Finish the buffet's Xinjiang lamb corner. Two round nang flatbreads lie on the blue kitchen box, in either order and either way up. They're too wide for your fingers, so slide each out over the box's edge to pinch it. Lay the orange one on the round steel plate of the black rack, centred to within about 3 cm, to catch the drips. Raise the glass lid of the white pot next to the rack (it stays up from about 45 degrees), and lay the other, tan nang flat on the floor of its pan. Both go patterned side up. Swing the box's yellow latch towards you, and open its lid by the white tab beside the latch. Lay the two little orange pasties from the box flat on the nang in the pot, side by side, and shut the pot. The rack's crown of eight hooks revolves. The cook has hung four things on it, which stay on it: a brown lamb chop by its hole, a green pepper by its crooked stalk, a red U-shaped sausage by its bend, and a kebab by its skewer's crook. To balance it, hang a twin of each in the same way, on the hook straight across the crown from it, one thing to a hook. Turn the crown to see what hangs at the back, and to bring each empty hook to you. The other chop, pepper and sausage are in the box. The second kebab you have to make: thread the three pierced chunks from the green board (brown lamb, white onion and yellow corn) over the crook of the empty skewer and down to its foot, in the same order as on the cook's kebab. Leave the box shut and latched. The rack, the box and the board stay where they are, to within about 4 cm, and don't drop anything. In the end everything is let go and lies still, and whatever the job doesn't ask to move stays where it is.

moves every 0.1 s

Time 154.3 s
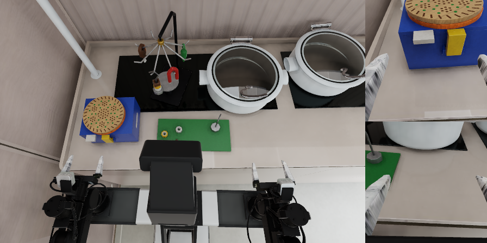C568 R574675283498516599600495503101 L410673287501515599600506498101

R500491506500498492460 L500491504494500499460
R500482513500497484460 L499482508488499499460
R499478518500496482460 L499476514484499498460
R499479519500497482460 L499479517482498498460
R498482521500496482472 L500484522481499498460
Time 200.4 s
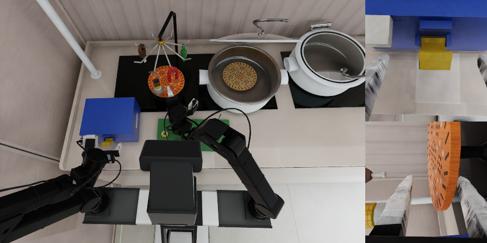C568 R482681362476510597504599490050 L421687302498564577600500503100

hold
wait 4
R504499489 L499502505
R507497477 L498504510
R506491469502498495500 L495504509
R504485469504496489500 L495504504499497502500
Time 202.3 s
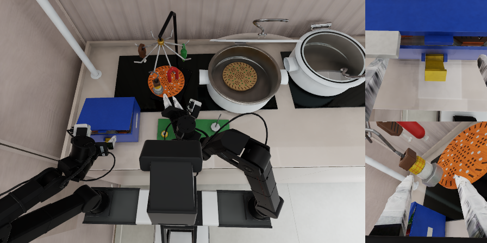C568 R484662344468506595563576516050 L419673306497567574600502503100

R499487493505497487500 L501462517504499499500
R499486494505497489500 L501465517504499499500
R499485493504497490500 L501467520504499499500
R499485493505497487500 L500468523
R498484494505497490500 L500470523503499499500
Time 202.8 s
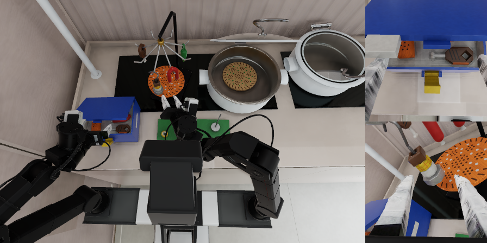C568 R484656341465507593577558525050 L420658312498564577600500502100

R498483494505497490500 L499472526504498499500
R499484494505496487500 L498473529503499500500
R499484494504497490500 L498476527503499500500
R499483494505497490500 L498479531503498500500
R498483493506496487500 L498480534503499501500
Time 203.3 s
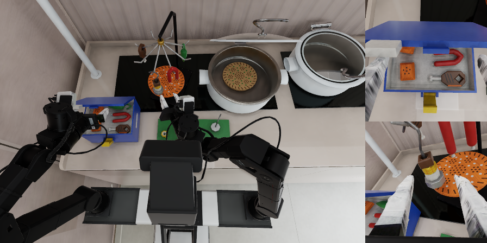C568 R484650339462508592587537533050 L420646323499561579600500502100

R499485494504497490500 L498483532
R499483494504497490500 L497487534502498500500
R499483494506497487500 L497488538502498500500
R499484494505497490500 L497490535
R499484495504497491500 L497494537502499501500
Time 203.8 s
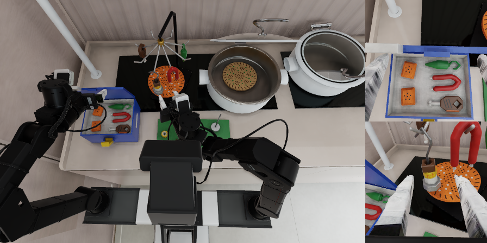C568 R483644336459509591591516539050 L419639337498558581600499503100

R498485496505497489500 L497497541
R498485497504497492500 L497499537502499501500
R498488501503498494500 L497502538
R498490505503498493500 L498505539501500500500
R497494516502499496500 L498507535
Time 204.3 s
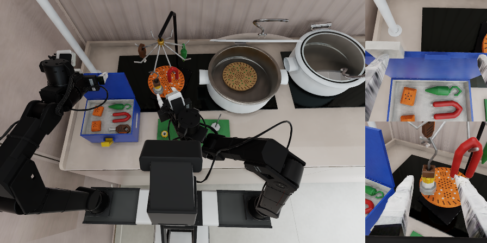C568 R482639337457510589590500544050 L419637353498554584600500503100

R497497526 L498509527
R499501520 L499508516
R500502509 L500505509
L500504505
L500502503
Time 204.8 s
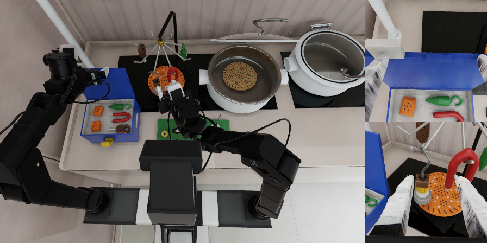C568 R482639343458510590590500543050 L418639357498555584600500503100

L500502502
L500502502
L501501491
L502500479
L503505468499499500500
L504507462499498499500
L504507466499499499500
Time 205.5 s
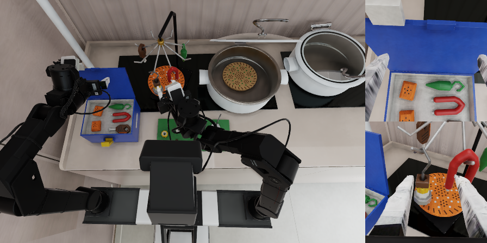C568 R482639343457510590590500543050 L418643349496558582600500505100

L504509466498500499500
L504511465498499499500
L504512467498499500500
L504512466498499499500
L504513467497499499500
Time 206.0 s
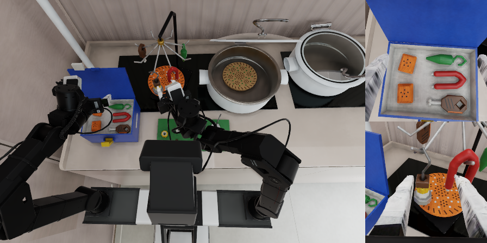C568 R482638343457510590590500543050 L419650334494562578600500508100

L504512468
L504506479499501499500
L503505482499500499500
L501505484
L502507483499500500500
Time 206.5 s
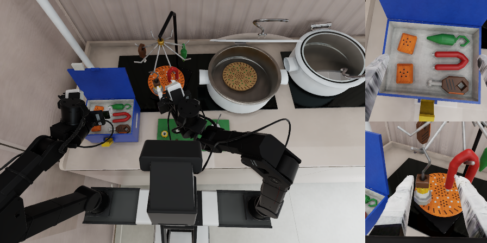C568 R482638343457510590590500543050 L420654326493565576600500509100

L502506485
L502504488499500499500
L501503490
L501503491
L501504490499500500500
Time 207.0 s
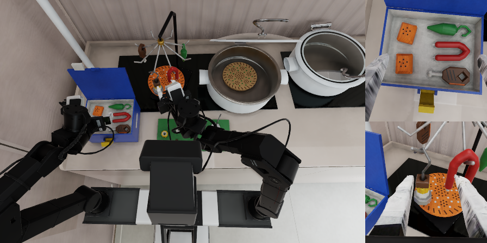C568 R482638343457510590590500543050 L420657321493566574599500510100

L501504490
L500502493
L500501495
L500500497
L500499497
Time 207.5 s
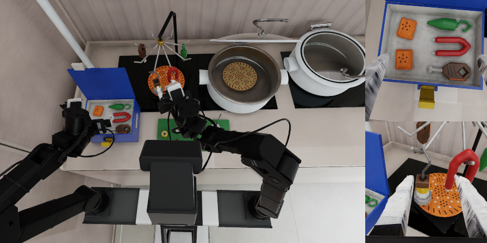C568 R482638343457510590590500543050 L420658319493567574600500510100

L499500497
L500500498
hold
hold
hold
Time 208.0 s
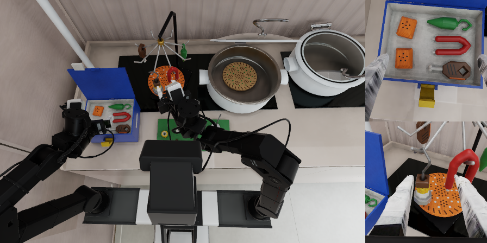C568 R482638343457510590590500543050 L420658319493567574600500510100

hold
R500500500500500500460 L501503505499507501460
R500500500500500500460 L503507509497514502460
R500502500500500500463 L500509513497515502460
R501503500500500500482 L498511514497515502472
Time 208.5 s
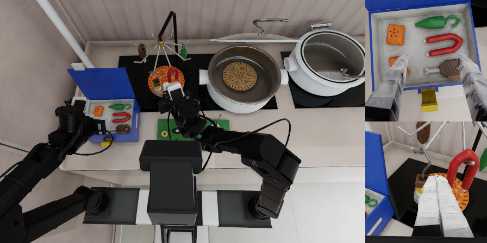C568 R482638343457510590590500543001 L423659321508568573599502487051

R501503503 L497514516496515503484
R500503506 L497515516495515503494
R500503512 L498515517494516503500
R498502516 L498514518495516502500
R498502520 L498514518495516502500
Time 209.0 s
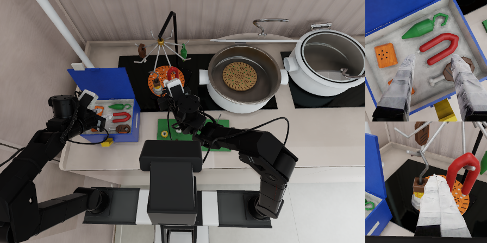C568 R482639346457510590590500544000 L425664327526572564591505458041

R498501521 L498515517494516503500
R500501515 L499515518494517503500
R501501507 L500516518494517502500
R503501503500498500500 L500517518494517502500
R505500503 L500517518493518502500
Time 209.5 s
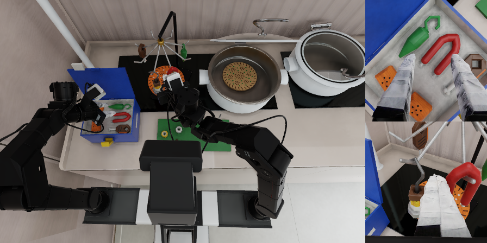C568 R481639352455510589589499545000 L427669333542578547569507428041

R511501504500497499500 L500517518493518502500
R513500503500495500500 L500517519494517502500
R520500506500493500500 L501518518494518502500
R523500509500491500500 L502518518493518501500
R526499512500492500500 L501518518493517501500
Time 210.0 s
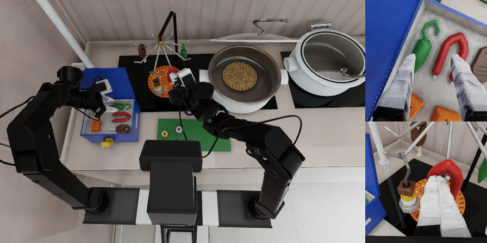C568 R486640353444511582583499556000 L429673339550582528543505410041

R525499514500492500500 L501519518494517502500
R523500516500491500500 L500515513495510501500
R523500518500492500500 L500511508496503499500
R519500516500494500500 L500507503
R514498513501496500500 L500504502
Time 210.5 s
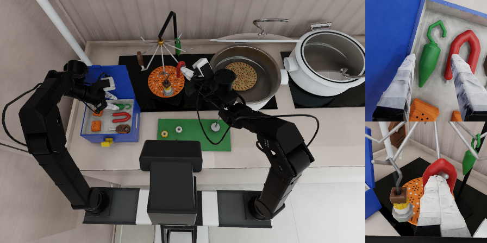C568 R496639359431510571572499570000 L429677343552584516529500404041

R508499507 L499502502
R504501504 L499501502
R501502501
R501502500
R506502494
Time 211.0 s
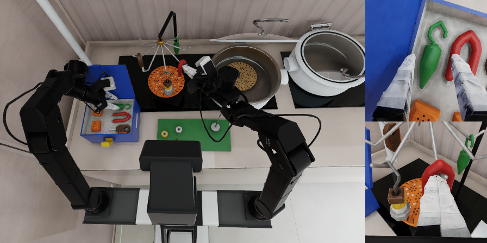C568 R497639360430510571571499570000 L429677343552584516529500404041

R510502490499501500500
R509500491
R508497492501502500500
R507499493
R506500492
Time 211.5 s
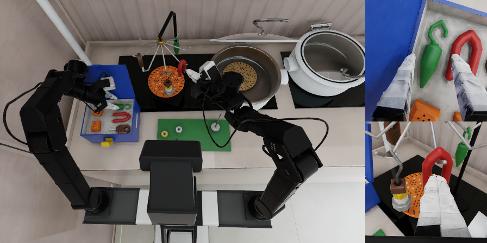C568 R501640357431511572572499569000 L429677343552584516529500404041

R506499493
R506499493
R506499494
R506499494
R505499496
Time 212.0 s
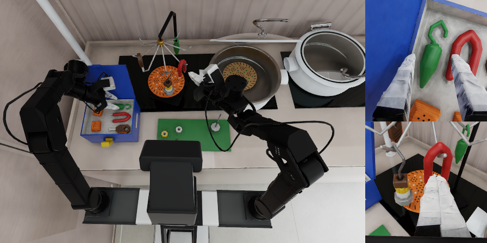C568 R503640354431511572572499569000 L429677343552584516529500404041

R503499498
hold
hold
hold
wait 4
R511499490500501500500 L501508500499500505500
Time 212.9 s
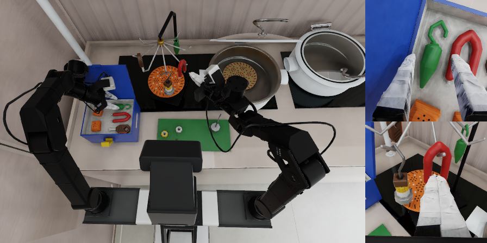C568 R504640353432511572573499569000 L428678344551584516529500404041

R522497480 L501516501497501510500
R520495483 L504514501497501508500
R524496490499504500500 L506514500498501504500
R531501493497507498500 L504515500499501503500
R530501494497507498500 L502514501
